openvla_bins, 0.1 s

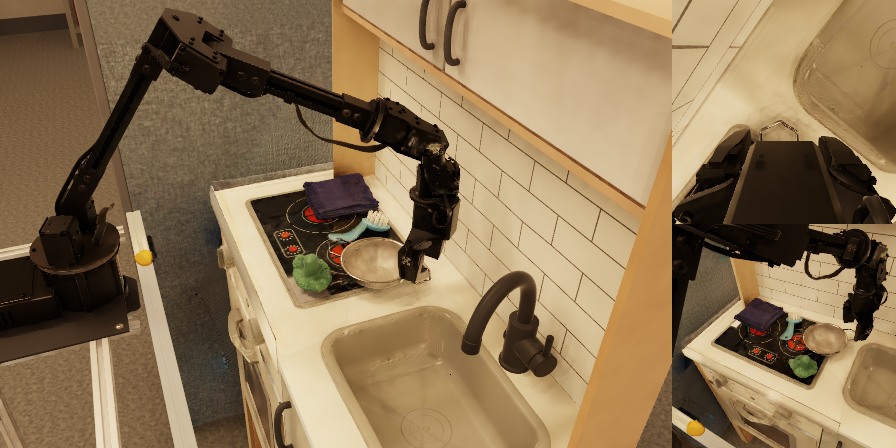R 105 44 770, -1 83 56, -50 48 -72, 56. Camera 592, 0 -83 -56

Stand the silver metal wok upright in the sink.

128 133 131 128 129 127 255
